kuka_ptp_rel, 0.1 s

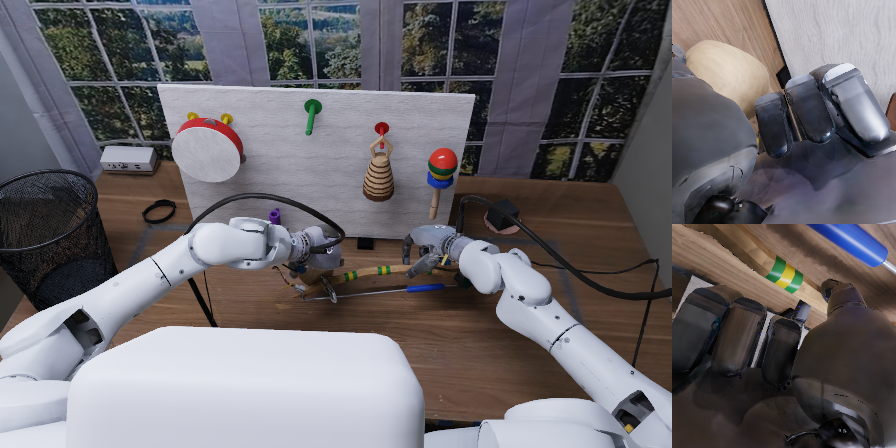R joints -42 -53 -30 -106 -27 -10 25, 577 -190 90, 3 27 -96, -100 5 -1, 15, tips -41 -156 224, -40 -180 224, -17 -149 123, 4 -150 118, 19 -160 112. L joints 14 38 55 -101 89 -37 -22, 591 18 94, 64 31 -70, 46 -89 2, 76, tips -80 117 225, -83 213 223, -34 144 125, -13 145 122, 3 152 114. Camera -144 -37 954, 71 0 -71, 0 -100 0

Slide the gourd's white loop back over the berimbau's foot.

R: GRIP(0.0)
L: PTP_REL {A1 -0.15, A2 -0.58, A3 0.19, A4 0.40, A5 0.18, A6 0.05, A7 -0.12}
L: GRIP(33.0)
